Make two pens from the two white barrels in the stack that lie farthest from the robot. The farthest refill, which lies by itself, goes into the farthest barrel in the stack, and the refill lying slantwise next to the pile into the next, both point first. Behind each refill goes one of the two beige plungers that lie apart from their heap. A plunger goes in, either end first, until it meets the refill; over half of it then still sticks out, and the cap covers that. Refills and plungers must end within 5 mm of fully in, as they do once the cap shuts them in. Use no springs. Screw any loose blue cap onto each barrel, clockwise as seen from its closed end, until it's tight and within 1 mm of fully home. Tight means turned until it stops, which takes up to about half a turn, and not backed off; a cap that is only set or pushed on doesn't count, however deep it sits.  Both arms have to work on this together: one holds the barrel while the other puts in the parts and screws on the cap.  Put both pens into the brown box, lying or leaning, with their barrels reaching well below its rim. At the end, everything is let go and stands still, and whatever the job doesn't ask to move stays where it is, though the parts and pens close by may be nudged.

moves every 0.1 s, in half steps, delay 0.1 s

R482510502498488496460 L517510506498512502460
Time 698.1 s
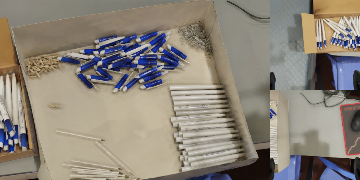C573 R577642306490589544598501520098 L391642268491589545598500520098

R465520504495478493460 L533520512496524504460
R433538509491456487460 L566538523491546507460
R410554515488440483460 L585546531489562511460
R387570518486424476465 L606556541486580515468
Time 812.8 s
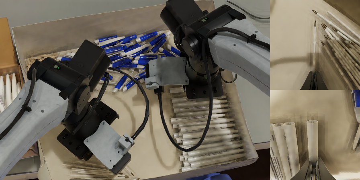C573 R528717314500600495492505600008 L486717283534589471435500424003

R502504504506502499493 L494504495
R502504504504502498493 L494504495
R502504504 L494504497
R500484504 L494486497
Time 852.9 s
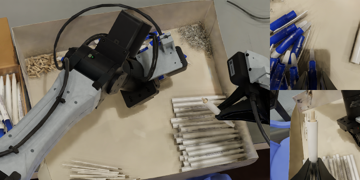C573 R531674291416552482495525597008 L508717318546587518539499408013

L495502493498500502492
L495502493498500502492
L495502493498500502492
L493486493
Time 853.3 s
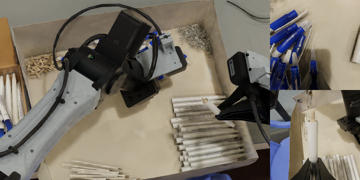C573 R531674291416552482495525597008 L508717318546587519539499408008

L491468491
L472438481500502504492
L455408473
L442378462518520520492
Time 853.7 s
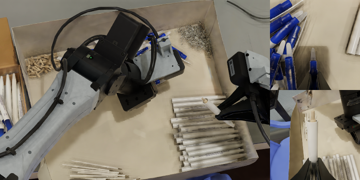C573 R531674291416552482495525597008 L505717314542589514539496408008

L439350463535536534492
L437342465547552547492
L434356457550560560492
L433374445547564569492
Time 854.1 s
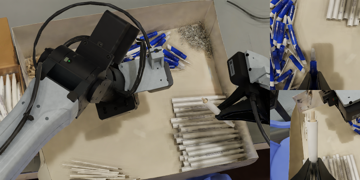C573 R531674291416552482495525597008 L495698307528594520524513404008

L430386442547566573492
R483504494498498500494 L425388450545562573492
R463508490498496500494 L424384458547560571492
R430514481494492497494 L433384467545556565492
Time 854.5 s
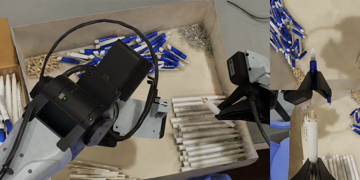C573 R530674291416552482495526596008 L485682295503595532483532407008

R402516474494490497494 L439390469542552559492
R386518474494490497494 L450404477539544552492
R380520479494492499494 L458414481535540546492
R383518488494496499494 L479442494527526531492
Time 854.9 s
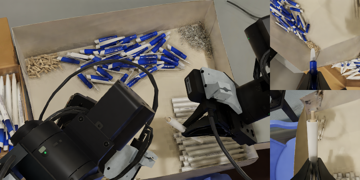C573 R515678284420553472486530594008 L476669287487586549449536422008

R386522492494498499494 L496464504520516516492
R402526498492500499494 L507480511515508508492
R413522501494500499494 L513488509514506501492
R431514505496500500494 L521488508514504497492
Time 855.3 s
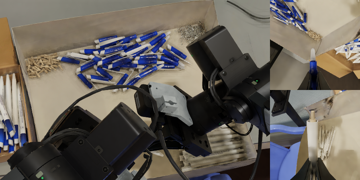C573 R499681279422552465482534592008 L474667285481581555437532429008

R441506508 L525490509513504495492
R457496512 L525486509513504493492
R468494513504500504494 L525488511513502493492
R478494514 L521488512513502493492
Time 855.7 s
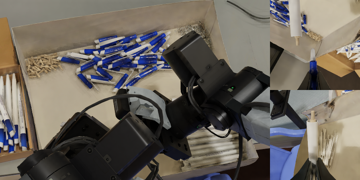C573 R493683278423552464482537591008 L475669284480580556435531431008

R480496514 L519484514511502491492
R483498510 L516482516511500491492
R483498510 L514480516511500491492
R485498506 L514478516511500491492
